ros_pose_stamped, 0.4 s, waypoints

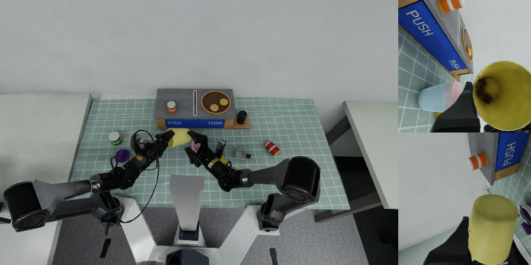R 239 11 184, 73 66 -18, -36 15 -92, 78. L 240 95 206, 79 -58 -18, -1 -32 95, 75. Camera -162 -24 914, 52 0 -85, 3 -100 2
right_pose: {position: {x: 0.2392, y: 0.0108, z: 0.1843}, orientation: {x: -0.634, y: 0.431, z: -0.153, w: 0.623}}
right_gripper: {position: 0.0779}
left_pose: {position: {x: 0.2404, y: 0.0953, z: 0.2059}, orientation: {x: 0.726, y: 0.254, z: 0.362, w: 0.526}}
left_gripper: {position: 0.0747}

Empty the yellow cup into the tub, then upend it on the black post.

right_pose: {position: {x: 0.2659, y: 0.0320, z: 0.1834}, orientation: {x: -0.624, y: 0.431, z: -0.152, w: 0.634}}
right_gripper: {position: 0.0767}
left_pose: {position: {x: 0.2405, y: 0.0954, z: 0.2059}, orientation: {x: 0.726, y: 0.254, z: 0.362, w: 0.526}}
left_gripper: {position: 0.0334}
